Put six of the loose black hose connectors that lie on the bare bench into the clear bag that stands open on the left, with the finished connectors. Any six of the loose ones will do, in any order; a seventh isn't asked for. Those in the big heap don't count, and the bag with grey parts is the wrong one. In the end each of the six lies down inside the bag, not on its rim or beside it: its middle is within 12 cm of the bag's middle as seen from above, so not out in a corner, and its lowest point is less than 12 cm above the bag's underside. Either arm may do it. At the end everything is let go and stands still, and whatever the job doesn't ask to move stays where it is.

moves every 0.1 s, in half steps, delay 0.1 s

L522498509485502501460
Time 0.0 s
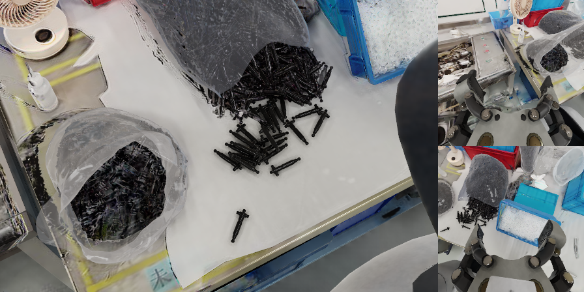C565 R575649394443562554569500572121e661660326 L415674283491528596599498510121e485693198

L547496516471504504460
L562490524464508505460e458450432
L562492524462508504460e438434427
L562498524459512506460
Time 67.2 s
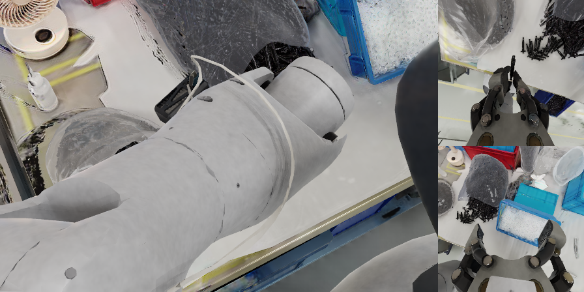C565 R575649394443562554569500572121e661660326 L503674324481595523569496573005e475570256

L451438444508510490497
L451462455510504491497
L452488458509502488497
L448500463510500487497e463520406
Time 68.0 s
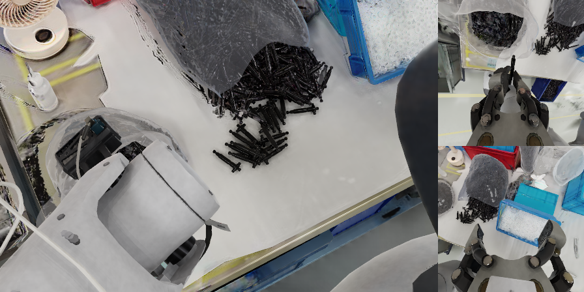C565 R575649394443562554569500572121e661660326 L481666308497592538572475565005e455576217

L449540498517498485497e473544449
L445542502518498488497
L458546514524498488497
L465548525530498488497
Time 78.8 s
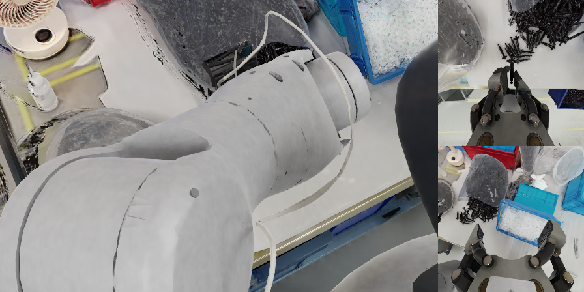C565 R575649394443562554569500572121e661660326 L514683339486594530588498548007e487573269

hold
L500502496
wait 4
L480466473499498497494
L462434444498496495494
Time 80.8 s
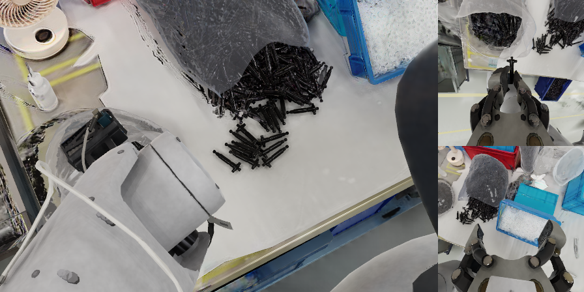C565 R575649394443562554569500572121e661660326 L482665309496593536575478563007e467567219

L446542496516492487494
L447546503520492486494
L456550513524496488494
L462554522530498490494
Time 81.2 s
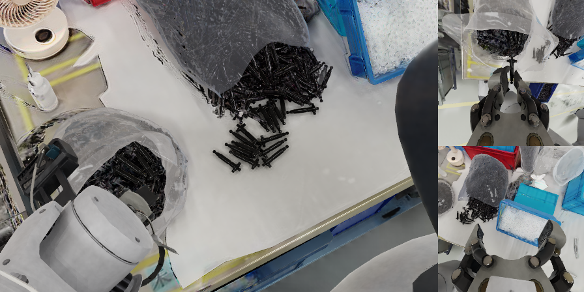C565 R575649394443562554569500572121e661660326 L471673310502587549569463562007e456576212

L472554532533500491494
L483552538533502491494
L491546546534506496494
L492540548530504499494e448572529
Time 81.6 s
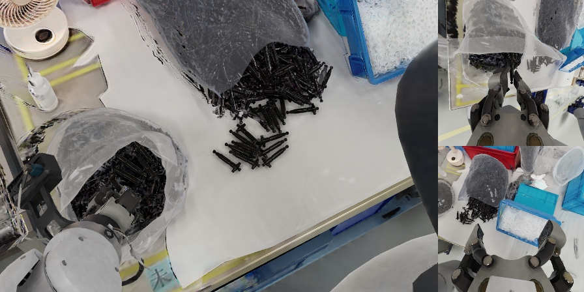C565 R575649394443562554569500572121e661660326 L466682318508571570569445548007e445587213

L497528531518502498494e467550519
L502518529515502499494
L501512537518502503494
L502516533516502502494
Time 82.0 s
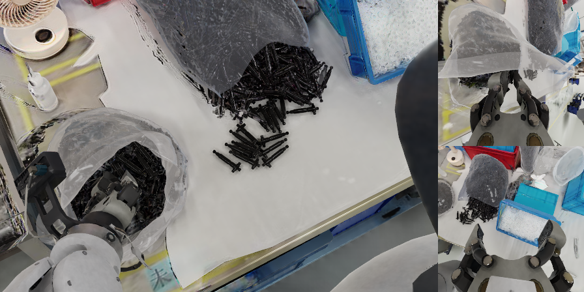C565 R575649394443562554569500572121e661660326 L466686326509558581570438536007e439597218

L500514522510502502494
L502510518506502502494
L502506518507502503494
L502504516507502503494
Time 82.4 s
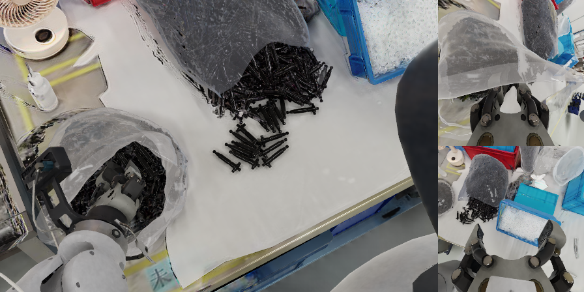C565 R575649394443562554569500572121e661660326 L466688331510552585571436531007e437600224

L499506514
L501504515506500502494
L501502515507500503494
L501506513506502502494
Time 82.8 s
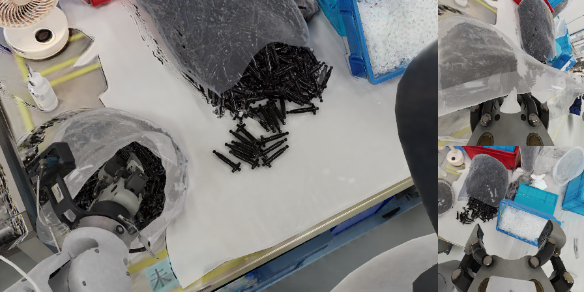C565 R575649394443562554569500572121e661660326 L467688334510548587572436527007e436602228

L498502510504502501514
L497502503499500502511
L497500501499500502507
hold
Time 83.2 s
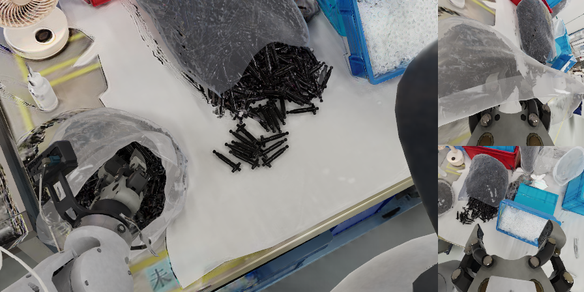C565 R575649394443562554569500572121e661660326 L467689335510547588572436526016e436602230

hold
hold
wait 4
L499492476489498489500
L500486451478496479500
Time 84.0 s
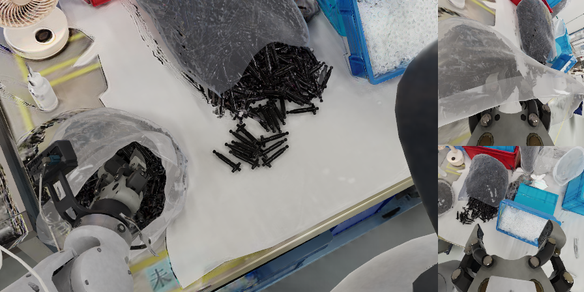C565 R575649394443562554569500572121e661660326 L467689334511549587572436527016e436602228

L493476440478500479500
L492474437479506481500
L486472437481508484500
L486472437482510486500
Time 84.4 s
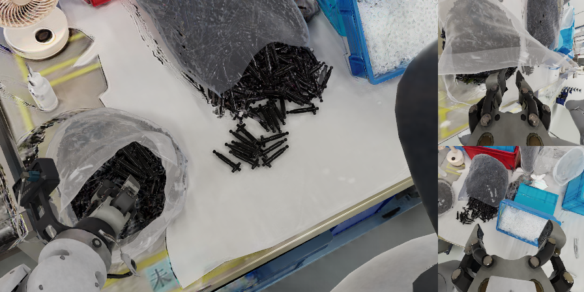C565 R575649394443562554569500572121e661660326 L466686321521561576563432537016e439598212

L483470438484510492500e537464448
L478468440487512495500e540460458
L473446432495520502500
L464428422501526513500
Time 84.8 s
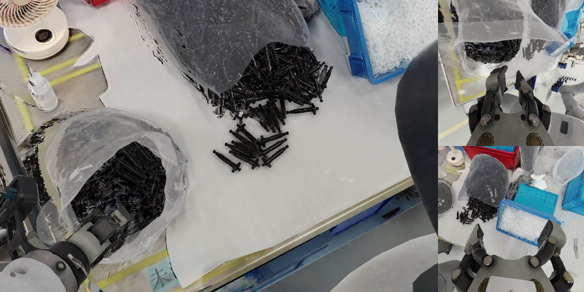C565 R575649394443562554569500572121e661660326 L465680307534567566563432537016e447591202

L467434457514516525500
L477448498523506530500
L499460519526502527500
L502466529528498528500
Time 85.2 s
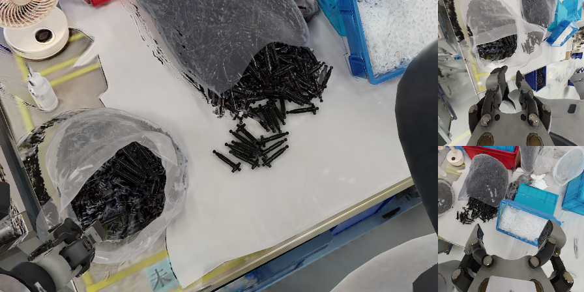C565 R575649394443562554569500572121e661660326 L459668301529566570578441523016e458582194

L505484515516498515500
L506496502
hold
hold
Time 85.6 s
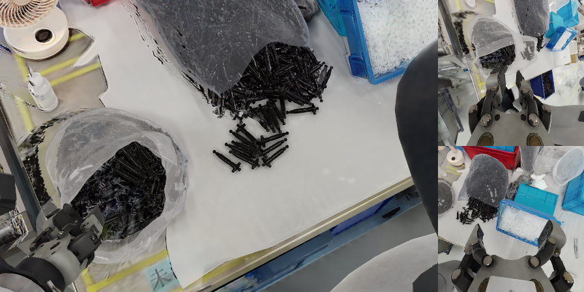C565 R575649394443562554569500572121e661660326 L459664304522561576583447518016e461582192

hold
hold
hold
hold
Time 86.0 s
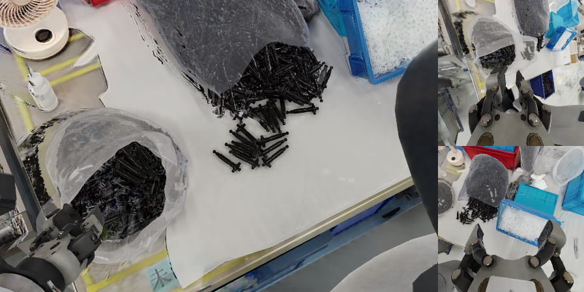C565 R575649394443562554569500572121e661660326 L459664304522561576583447518016e461582192

hold
hold
hold
hold
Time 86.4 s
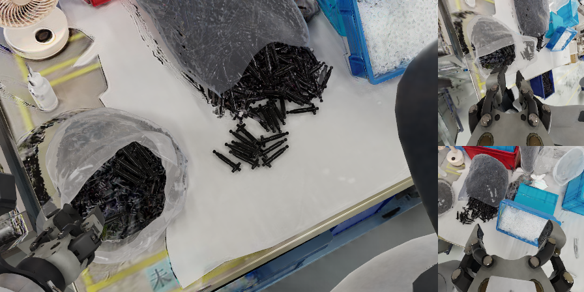C565 R575649394443562554569500572121e661660326 L460664304522561576583447518016e461582192

hold
hold
hold
hold
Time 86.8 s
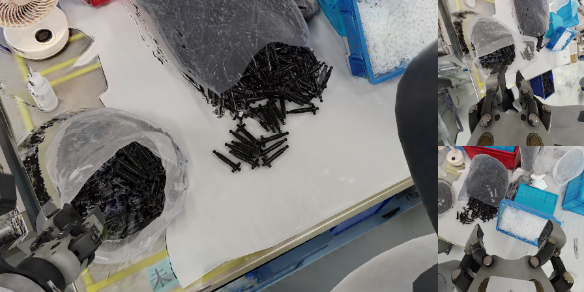C565 R575649394443562554569500572121e661660326 L460664304522561576583447518016e461582192

done
